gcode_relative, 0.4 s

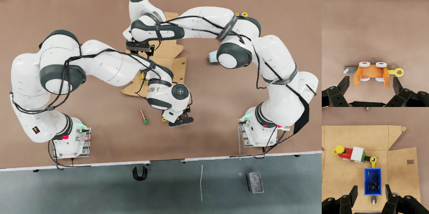R 381 99 103, -27 4 -96, 17 99 -1, 60. L 44 -67 49, 0 0 -100, -14 99 0, 89. Camera -255 16 1139, 31 0 -95, -6 -100 -1

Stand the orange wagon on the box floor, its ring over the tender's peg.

T1 G91 G1 X0.1 Y0.5 Z-1.1 A-0.1 B0.0 C0.0 S60.7
T2 G91 G1 X0.0 Y0.0 Z0.0 A0.0 B0.0 C0.0 S29.1
